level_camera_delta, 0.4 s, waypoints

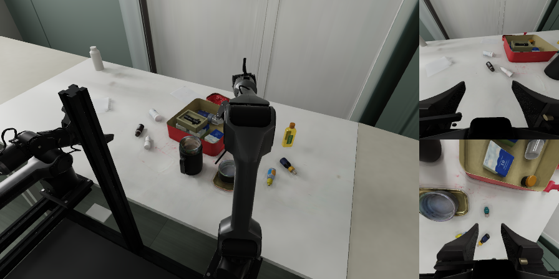R 135 584 685, 17 97 18, 34 -23 91, 47. L -381 577 683, 44 46 77, 85 5 -52, 100. Camera 703, 0 67 74, 100 0 0

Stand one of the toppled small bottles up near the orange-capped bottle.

R505537512483488495499
